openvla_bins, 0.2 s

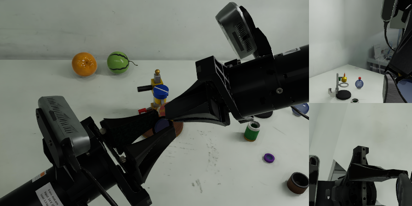R 28 9 336, -84 26 47, 54 36 77, 4. L 4 31 332, 81 -49 32, 57 52 -64, 30. Camera 527, 1 -74 -67

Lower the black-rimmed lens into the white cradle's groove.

129 128 128 128 128 127 0 128 128 128 128 128 128 107
